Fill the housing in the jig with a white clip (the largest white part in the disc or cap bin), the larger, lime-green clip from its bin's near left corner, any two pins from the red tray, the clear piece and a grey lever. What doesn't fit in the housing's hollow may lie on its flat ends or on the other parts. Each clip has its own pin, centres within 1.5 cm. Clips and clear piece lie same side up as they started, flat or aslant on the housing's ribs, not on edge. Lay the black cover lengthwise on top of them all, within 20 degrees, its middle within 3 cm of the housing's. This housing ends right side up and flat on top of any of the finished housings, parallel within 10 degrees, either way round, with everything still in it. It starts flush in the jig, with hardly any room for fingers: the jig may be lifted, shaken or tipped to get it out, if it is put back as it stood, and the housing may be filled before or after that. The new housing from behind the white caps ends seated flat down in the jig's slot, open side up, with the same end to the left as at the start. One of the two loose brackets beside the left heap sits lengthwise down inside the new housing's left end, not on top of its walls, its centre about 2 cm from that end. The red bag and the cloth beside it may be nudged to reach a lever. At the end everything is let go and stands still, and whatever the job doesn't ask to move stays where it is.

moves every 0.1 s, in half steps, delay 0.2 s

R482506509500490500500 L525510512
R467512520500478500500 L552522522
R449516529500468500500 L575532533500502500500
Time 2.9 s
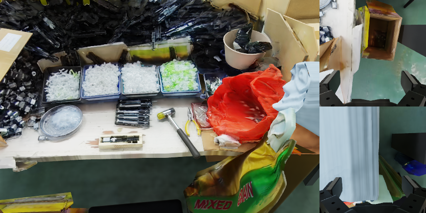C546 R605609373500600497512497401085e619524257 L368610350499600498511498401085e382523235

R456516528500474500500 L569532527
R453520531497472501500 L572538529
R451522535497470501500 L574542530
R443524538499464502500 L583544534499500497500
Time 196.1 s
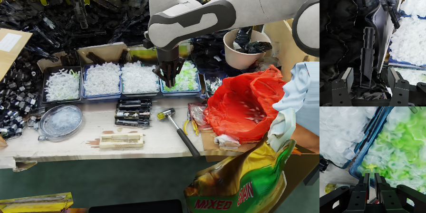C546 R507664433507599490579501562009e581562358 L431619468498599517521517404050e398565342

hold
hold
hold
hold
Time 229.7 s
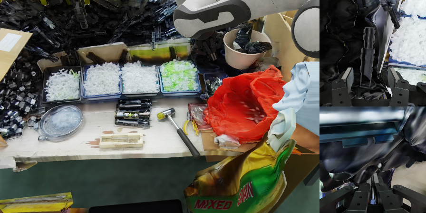C546 R548654460539592507590460519001e583560359 L431619468498599517521517404050e398565342

R492498488501502512499
R499496488502500505499
R500498487
R500498487
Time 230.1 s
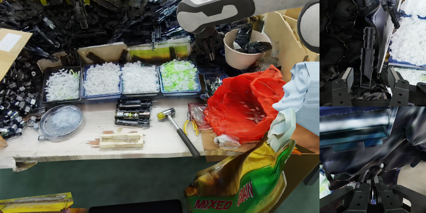C546 R546654460532595504593468516001e586559359 L431619468498599517521517404050e398565342

R501498487
R503498488
R506502487
R507504490
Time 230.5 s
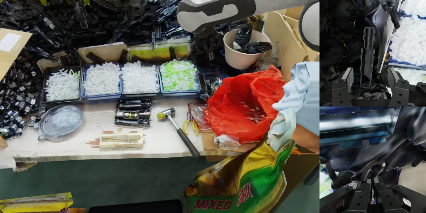C546 R545653460531595505594469516001e586558359 L431619468498599517521517404050e398565342

R505506494
R502506496
hold
hold
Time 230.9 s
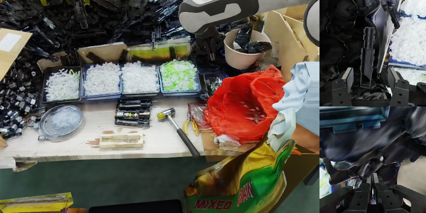C546 R546653458531595505594469517001e587556358 L431619468498599517521517404050e398565342

R498500504
R498498504
R498500504
R498500504
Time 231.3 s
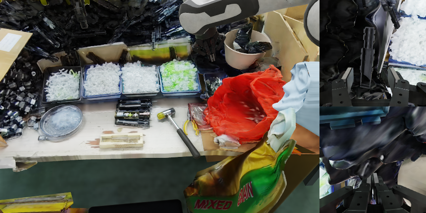C546 R546654458531595505594469516001e587556358 L431619468498599517521517404050e398565342

R498500504
R498500504
R498500504
R499494497
R502488492
R497484488514504504499
R492480483526508510499
R491480476535512510499
R500480471540514510499
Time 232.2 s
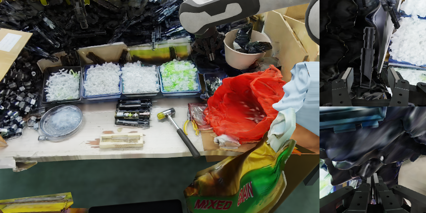C546 R545653459528596508595471514001e587554357 L431619468498599517521517404050e398565342

R508484473542516509514
R511488476543518511505
R514494480542518513511
R513498482542518513500
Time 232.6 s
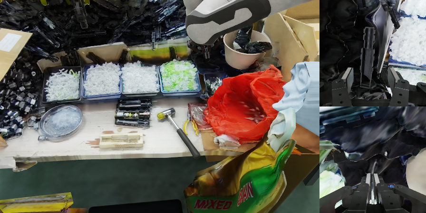C546 R541650459522594525597477500008e588546351 L431619468498599517521517404050e398565342

R513500486542518515514
R510500487542518515508
R510500487541518517514
R510500489541520517508
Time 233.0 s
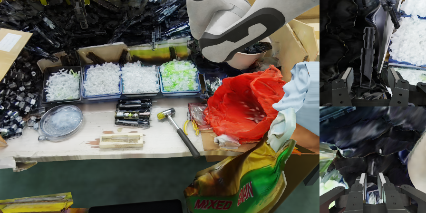C546 R541650459517588544598487486021e588541346 L431619468498599517521517404050e398565342

R509498486528514511506
R508498488515508505500
R507494490506502501500
R509492495
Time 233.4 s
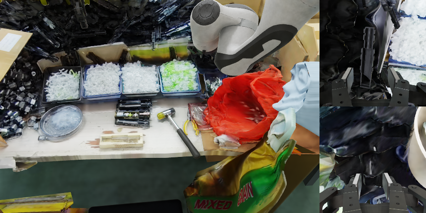C546 R541651458515580558597499476032e585539343 L431619468498599517521517404050e398565342

R511492496
R511496496
R509498495
R504500495
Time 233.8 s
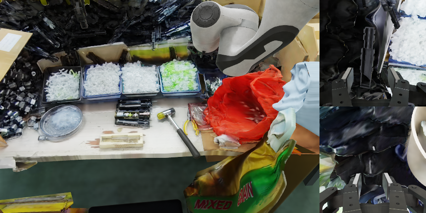C546 R541650458515579559597500475032e585539342 L431619468498599517521517404050e398565342

hold
hold
hold
hold
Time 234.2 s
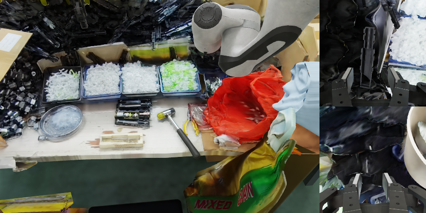C546 R542650457516579559597499475032e585538341 L431619468498599517521517404050e398565342

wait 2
R497502507510502498493
R492504512518506495493
R490508513520508494495
R487514514526510492500
R490518517532514488500
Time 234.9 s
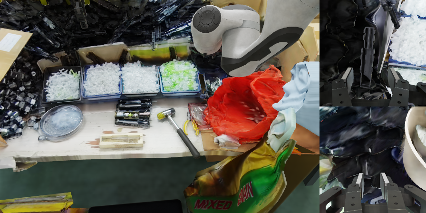C546 R542649458517576563597500474025e583538341 L431619468498599517521517404050e398565342

R491516520525512489500
R491512520516508494500
R492508523509504495500
R499502526506504496500
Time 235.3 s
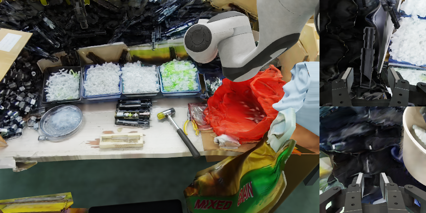C546 R541651457522567571595500470025e578540339 L431619468498599517521517404050e398565342

R500502524506502496500
R499504522504502495500
R495508515
R495508511
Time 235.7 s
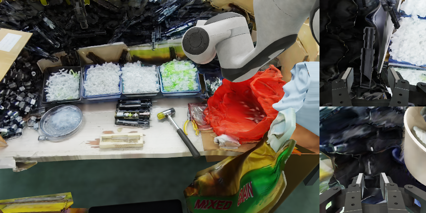C546 R541651458523566572595500469025e577540339 L431619468498599517521517404050e398565342

R496506505
hold
hold
R500496496
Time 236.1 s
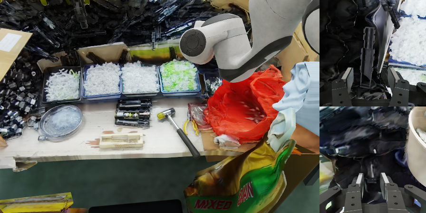C546 R541652461524564573595499469025e576543340 L431619468498599517521517404050e398565342

R500496496
R502498496
R502498496
R502498496
R502498496
R502498496
R502498496
R504498500
R507498503499504502500
R508500506
R507502510
R506502511
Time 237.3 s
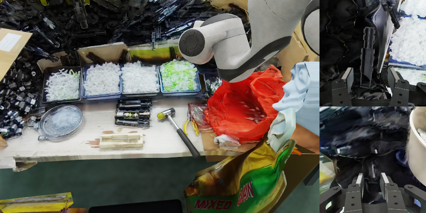C546 R540652461525564573595499468025e576543340 L431619468498599517521517404050e398565342

R505504513
R501506512
R499508511
R498510510
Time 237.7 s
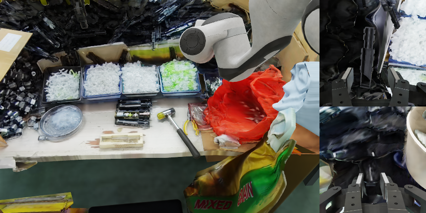C546 R541651461526564573594500467025e576543340 L431619468498599517521517404050e398565342

R497512507
R497512507
R497512507
R498512508
R498512508
R498510510
R497508507
R495504506
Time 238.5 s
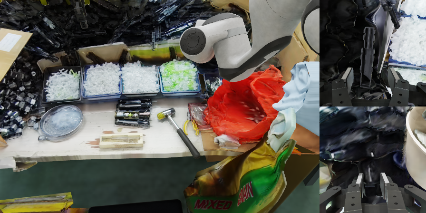C546 R542652462526564572594499467025e576543341 L431619468498599517521517404050e398565342

R497502503
hold
hold
hold
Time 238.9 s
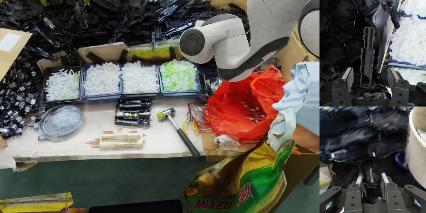C546 R542653463526564572594500467025e576544342 L431619468498599517521517404050e398565342

hold
hold
hold
hold
